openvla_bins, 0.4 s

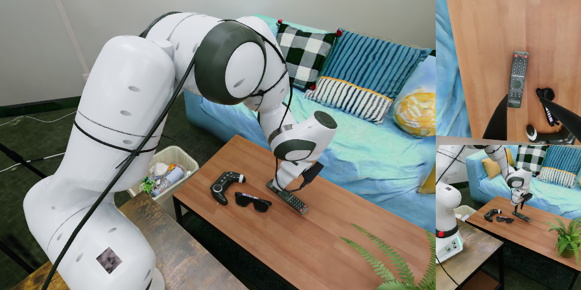R 244 154 893, -12 63 76, -69 50 -53, 69. Camera 808, 1 -71 -71

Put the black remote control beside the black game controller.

136 131 126 120 139 126 209
